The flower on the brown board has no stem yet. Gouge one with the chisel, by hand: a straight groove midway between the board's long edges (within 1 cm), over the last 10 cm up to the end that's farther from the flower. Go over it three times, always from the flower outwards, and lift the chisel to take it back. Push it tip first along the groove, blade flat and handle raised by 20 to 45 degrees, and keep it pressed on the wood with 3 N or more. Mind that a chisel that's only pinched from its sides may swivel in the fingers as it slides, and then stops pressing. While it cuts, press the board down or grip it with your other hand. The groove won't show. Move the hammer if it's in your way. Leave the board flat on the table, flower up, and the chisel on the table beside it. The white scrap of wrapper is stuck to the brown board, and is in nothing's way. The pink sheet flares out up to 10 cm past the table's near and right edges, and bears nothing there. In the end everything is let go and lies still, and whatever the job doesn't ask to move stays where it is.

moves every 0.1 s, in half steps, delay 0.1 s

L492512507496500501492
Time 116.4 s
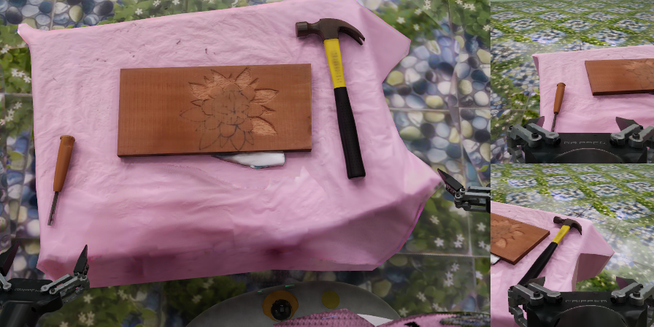C573 R588704315462558572588499548104e611667170 L430705281504558581600498496104e471669142

L485522513494502501492
L476538524489504502477e418500511
L469552528485504501481e400500517
L469556530485504501468
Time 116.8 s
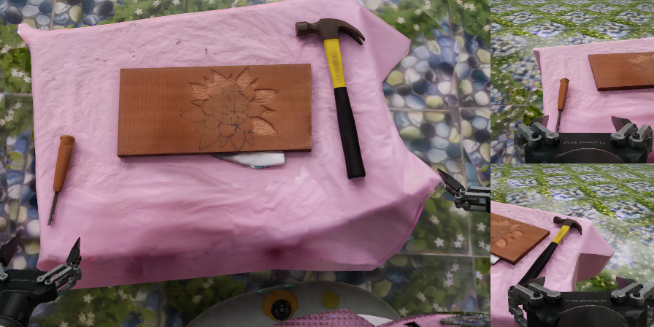C573 R588704315462558572588499548104e611667170 L427709283504562579600498496093e464670144

L469550528487504501477
L475542523489502502485e430500528
L480532518489502502482e427482517
L485530513492502500485
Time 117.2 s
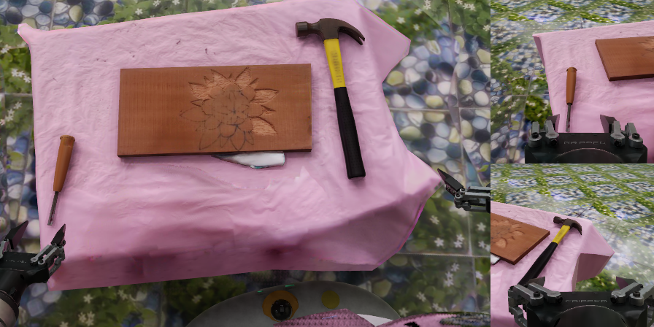C573 R588704315462558572588499548104e611667170 L421718289505568573600499493062e448671150

L488526510494502501489
L490520508494502499500e453478510
L492514507e449472507
L492512500
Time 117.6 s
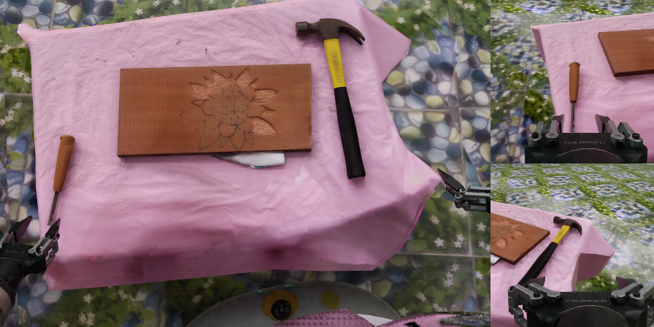C573 R588704315462558572588499548104e611667170 L419723292507572569600499492047e436667152

L496514499496500501493
L495510503496500501493e466476507
L494510507498500502495e458468507
L493512503496502501500
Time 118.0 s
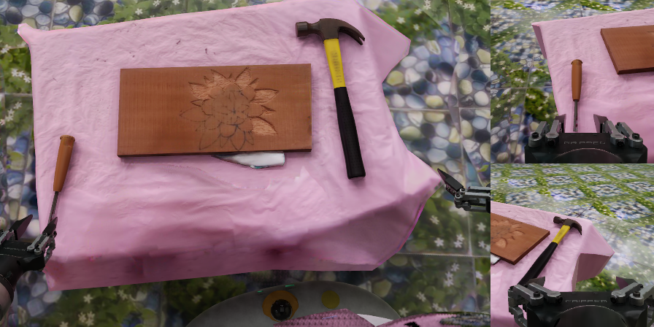C573 R588704315462558572588499548104e611667170 L418724293506573568600499492042e431664153

L498514500
L498506502
Le484482501
Le484482501
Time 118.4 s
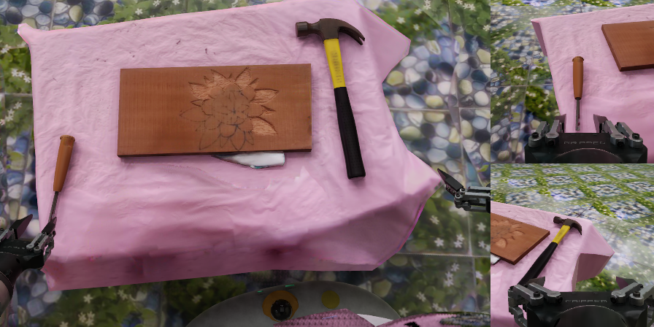C573 R588704315462558572588499548104e611667170 L417726293506574567600499491041e427662154

L499504496
hold
hold
hold
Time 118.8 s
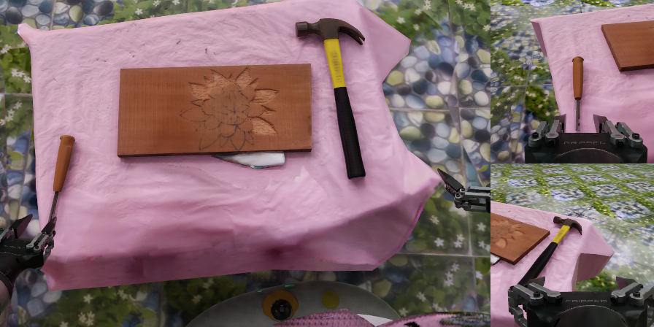C573 R588704315462558572588499548104e611667170 L417726293507574567600499491041e424660155

hold
L501514515500500500493
L502530529500500500493
L504538540500502500487e457498540
L503542542500502500490e447490544
L501540533500502502488
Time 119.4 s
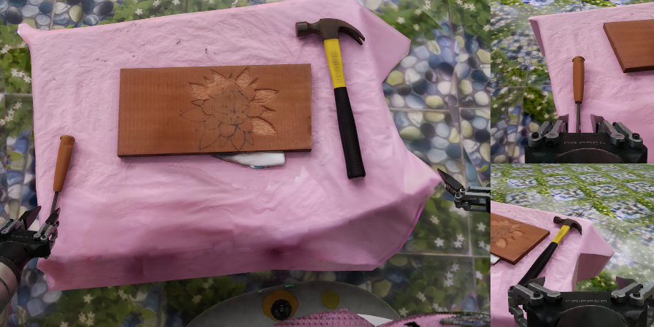C573 R588704315462558572588499548104e611667170 L417732299507574567600499491031e420661159

L504538529500502500492
L502520519500500500475e476496524
L498506508500500500478e481488512
L500502498498502500487
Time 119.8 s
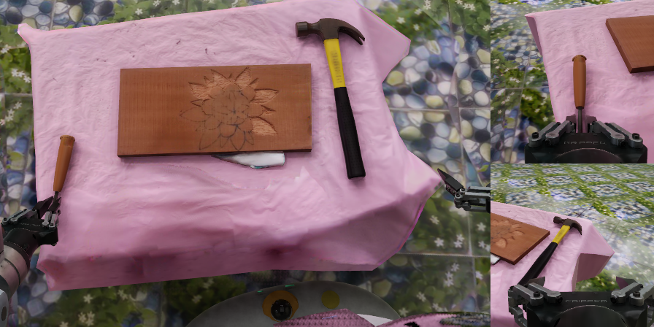C573 R588704315462558572588499548104e611667170 L418737304507574567600499490010e415661165

L500502498500500500495
L498502498500500500495
L500502498500500500495
L500488500
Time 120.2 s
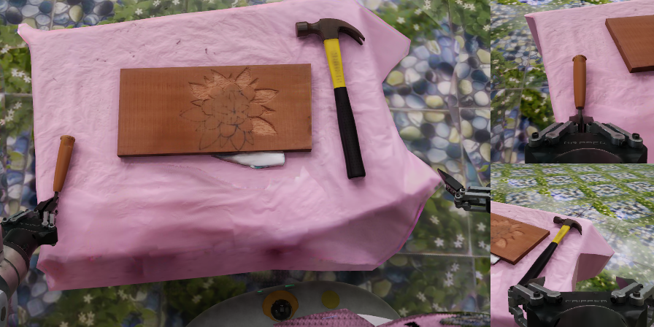C573 R588704315462558572588499548104e611667170 L418737304507574567600499490006e414660165

L500474500
L502452502e471456500
L503436505e463444500
L501456504
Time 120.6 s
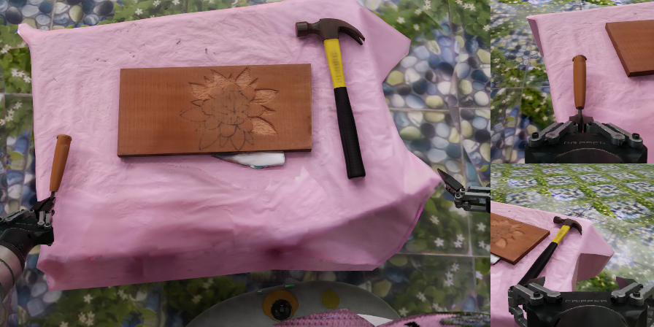C573 R588704315462558572588499548104e611667170 L417733303507575566600498491006e413657165

L504484501
hold
L502496502
L501494504
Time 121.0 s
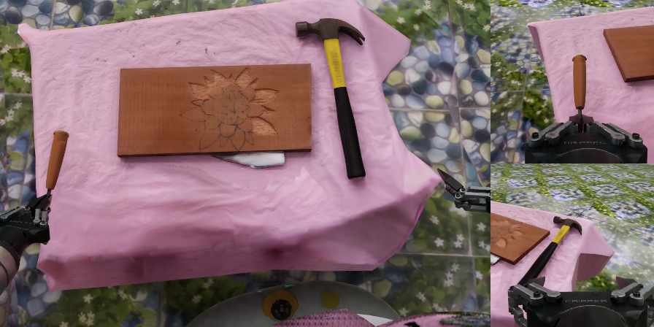C573 R588704315462558572588499548104e611667170 L417729303507574566600499490006e410652165

L501494504
L502496502
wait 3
R489500504505494497500 L510496508500506500495
R480502508511488494500 L521492515500512498495
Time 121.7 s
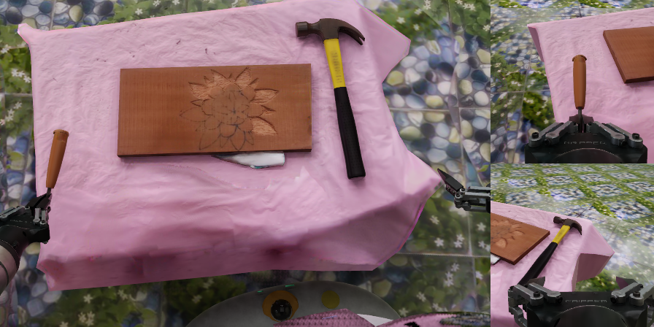C573 R588704315462557572588498548104e611667171 L418728304508574567599499489006e409651166

R466506513516482491495e536478504 L534488524503522497495e451448538
R460508514521478490495e545476508 L539488527503528497495e440436550
R452510512521474490493 L542492525502530498495
R454512515521474488495 L545492526503530497495
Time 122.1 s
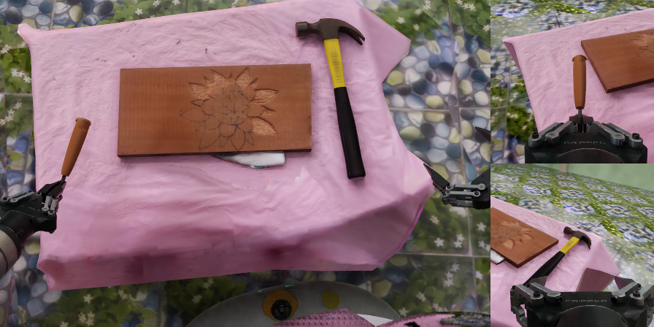C573 R582703318456550574581487557101e616665171 L425725308519572566597497476006e402645172

R453508518523474489494 L547490531503532495495e459462565
R453506520525476489500 L544490534503532497495e465472568
R455508521523476489494 L540494533503530497495
R453508518523474489500 L544494534505530497495
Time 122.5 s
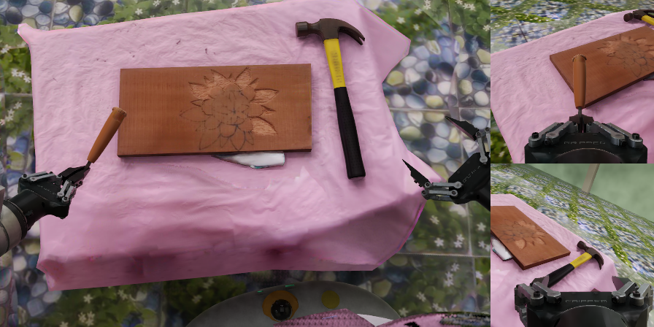C573 R572705322445541573566467568093e621667177 L437722314538570561587495451006e394640185

R455506521525474489494 L545492538505530495495
R455506521523474489500 L549492539505530495495
R455506521523476489494 L546494543505530495495
R455506521525476489500 L546494541505530495495
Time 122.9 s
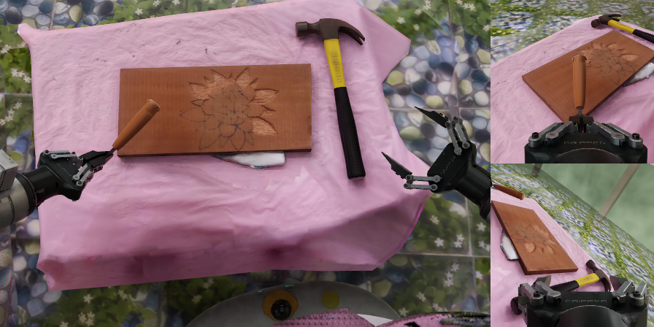C573 R563706325436535569551452572088e625670184 L446721319552567553575494435006e395648193

R453508518523474489494 L546496543505530495495
R455506521523474489500 L548498541505530495495
R454504523525474489494 L548500541506530493495
R455506521525474489500 L549500539503530495495
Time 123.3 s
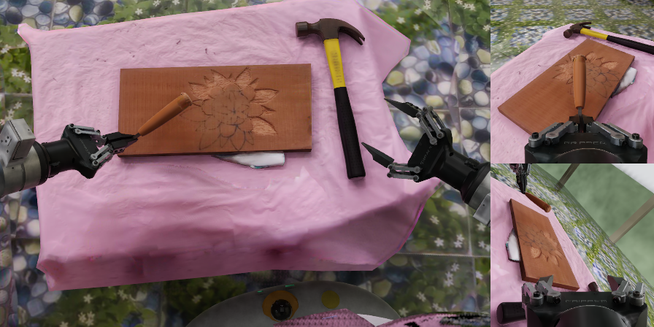C573 R554706328427529562533436569082e629675194 L456720326565563542558494419006e398659207

R455506521523476487494 L549500539503530495495
R454506523523476487500 L550498542505530495495
R452502522525474489495 L547502539503530495495
R454504523525474489500 L549502539503530495495
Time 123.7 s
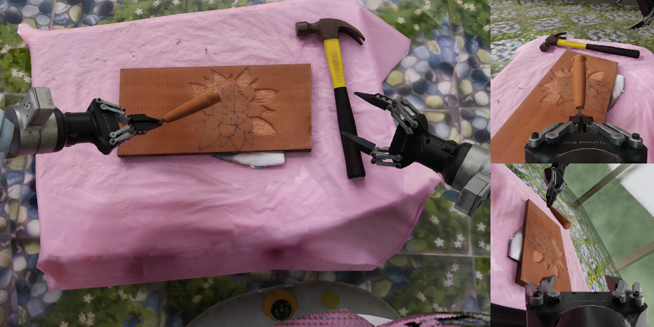C573 R543708333418526551512420559075e631680208 L468720334577559526535495406006e404667226

R455506521525474489494e518508576 L548502541503530495495
R454506523525474489500e521500580 L549502539503530497495
R455508521523474487494 L545502536503528497495e535484596
R453506520523474489500 L542500534503526497495e533476591
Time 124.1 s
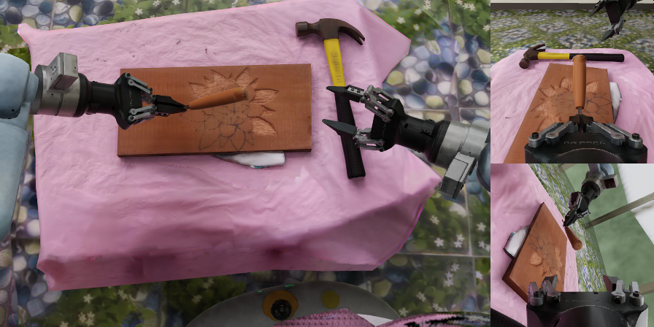C573 R534709336411525539495411544069e633682222 L479720340583555509513497401006e412669245

R454502523525476489494e511496582 L525504526502518498495
R454504523525476489500e516488587 L520502521500512498495
R455506517523474487494 L508504510
R459504518521478490500 L503502505e491474514
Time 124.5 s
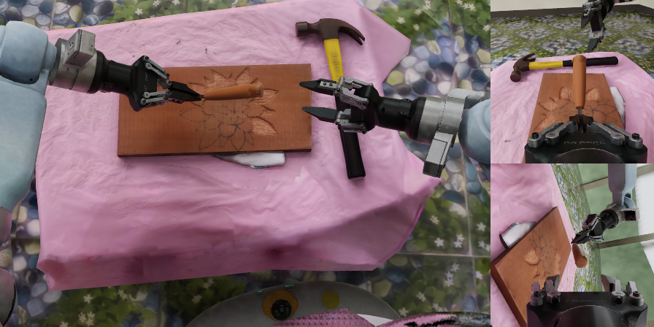C573 R525710340408527527480405525063e634682238 L484720345584554500501499400006e417666257

R472502516514484493500e522468568 Le480470506
R479506510512486492500e524466560 L492508498
R481506510512488492500 L498504500
R482504508510490494500
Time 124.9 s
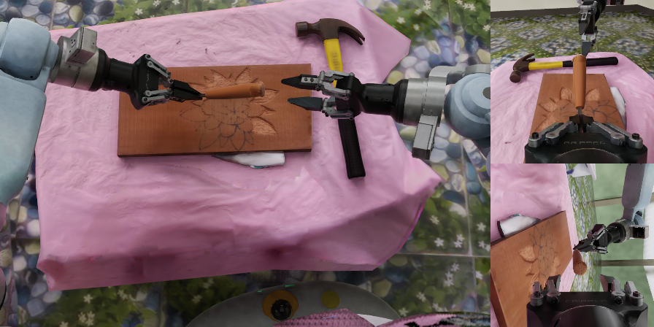C573 R519710343406529519473405512060e636678251 L484720345584554499500499400006e416662259

R484502507507492495500e508478539 Le489478506
R489502506507494497500e513474536 Le486474507
R495504505 L494504499
R493506503503496497500
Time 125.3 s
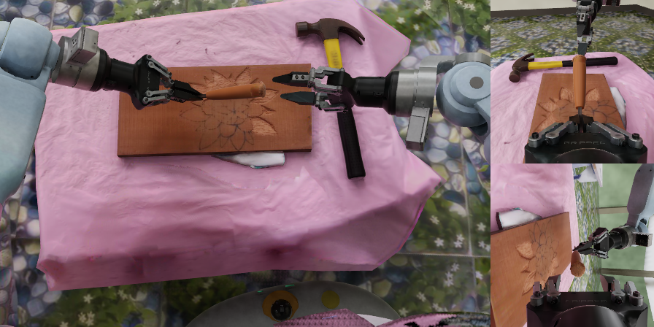C573 R517710344406530516470405506060e638674257 L485720345584554499500498400006e415660260

R491504504505494497500e508476530
R489500506507494497500e510470537 Le489476506
R495504505505494495500 Le486474507
R496502501 L496502499
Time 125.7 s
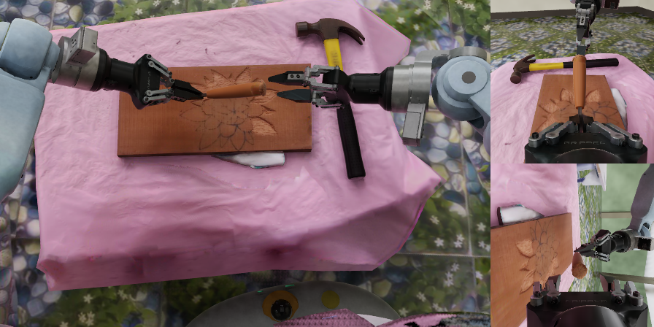C573 R515710345406532514468405501060e639671263 L485720345585553499500498400006e414659260

Re505492507
Re505492505
hold
hold
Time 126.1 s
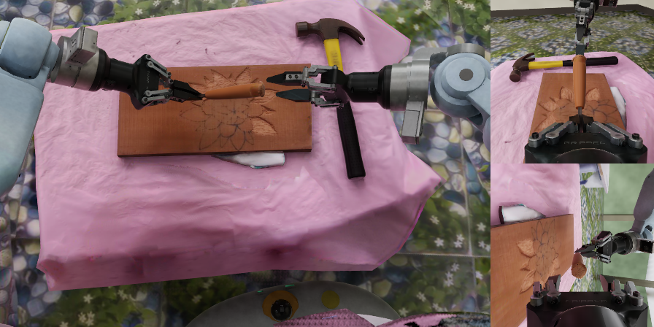C573 R515711345406532513467405500060e639669264 L484720345584554499500498400006e413657260

hold
hold
hold
hold
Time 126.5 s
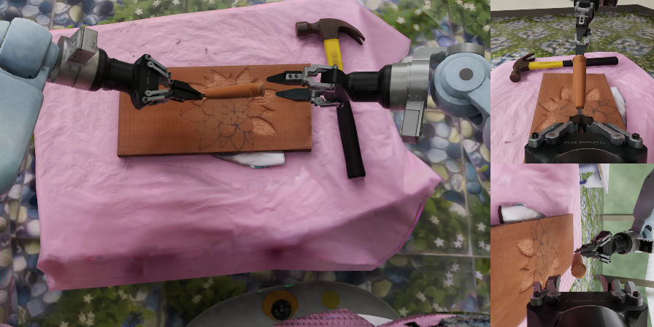C573 R514711345406532513468405500060e639669264 L484720345584554499500498400006e413657260

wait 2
R484508501500500500492
R463514502500500500492
R443520500500500500490
R436522501500500500494e473504537
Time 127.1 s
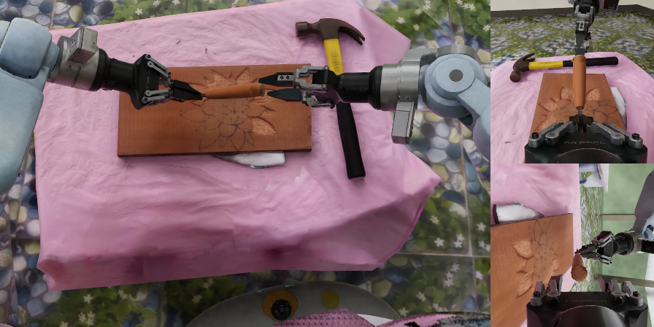C573 R511712345406532513468405501054e637671265 L484720345584554499500498400006e413657260

R434524500500500500492e474498544 Le493482505
R436526501500498498494 Le490478506
R445520500500498500494 L497504497
R459516501
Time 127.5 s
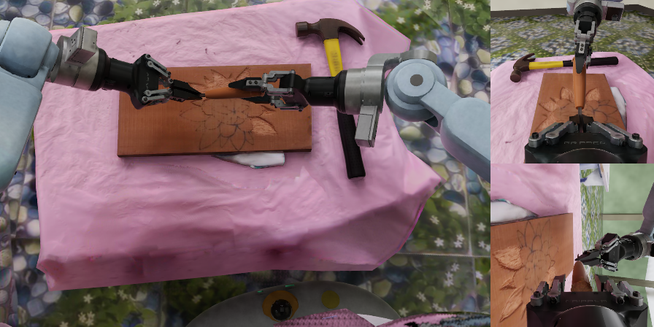C573 R498716346406532513468405501045e631673272 L484720345584554499500498400006e412654261

R481510502500500498460e492496517
R494506501500500498460e503488513
R502500500500500500468
R500500500500500500477
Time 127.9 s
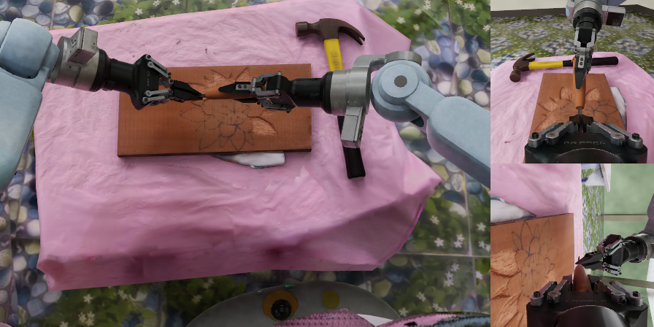C573 R493718346406532513468405500024e628674275 L484720345584554499500498400006e412654261

R500500500500500500477
R500500500500500500477
L500500500500500500521
L500500500500500500521
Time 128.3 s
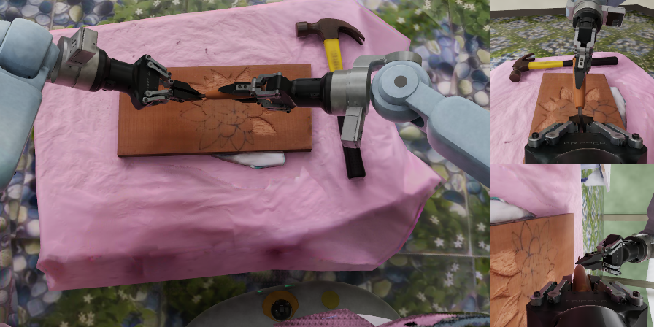C573 R493718346406532513468405500024e628674275 L484720345584554499500498400006e412654261

L500500500500500500518
L500500500500500500506
hold
hold
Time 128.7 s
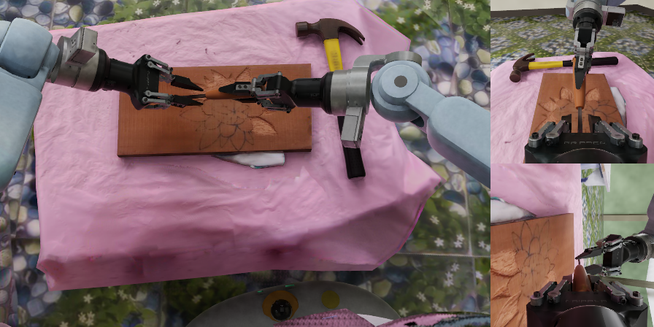C573 R493718346406532513468405500024e628674275 L484720345584554499500498400025e411654261

hold
L492492500499494504500
L484482501498486508500
R500500500500500498490 L470474496495478511500
R498498500499500496490e508478518 L467470491495474515500e444458445
R496494501499498496490e509472524 L461484481494470517500e447462435
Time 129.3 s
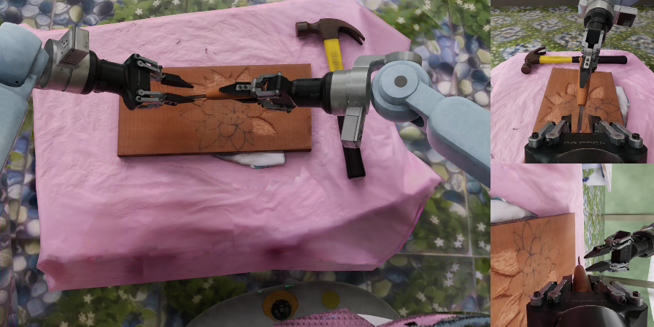C573 R493719346406533513467406501024e628674275 L481718345581558507511497401025e407651256

R496496499501496494490 L462498469492470517500
R498498500500498492490 L464510459493472515500
R498498500500498490490 L463512461493472515500
R494492501500496490490 L461514463493470515500
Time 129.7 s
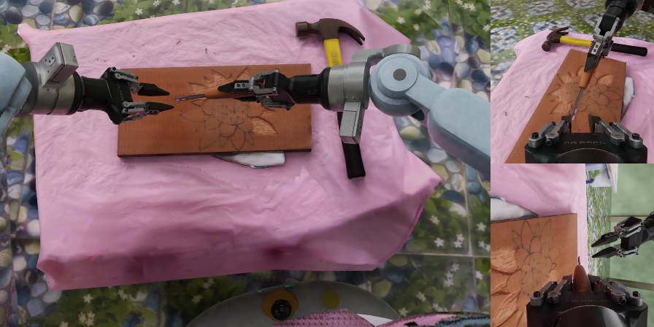C573 R493718346408537512463407500024e629670279 L470717341568569523537495407025e396644240

R494494501500496490490e502472529 L461514463492470517500
R494494501500498490490e503468531 L461516465492470517489
R498498502501496488490 L462516467493470515489
R496498501501496488490 L458520468493470515485
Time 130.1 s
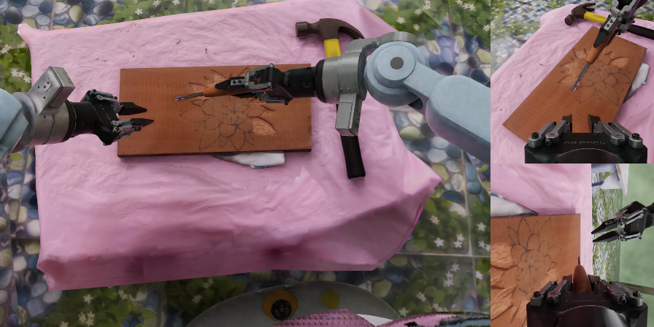C573 R492717347411544510456410499024e628666283 L460720336553578534558496419021e391640228

R495498503499496487490 L458520468492470517490
R494498499498498489490 L471532475495478513487
R496500499500498492490e497476522 L485540482496488507492
R497502497499498494490e500476520 L488542487495490503500
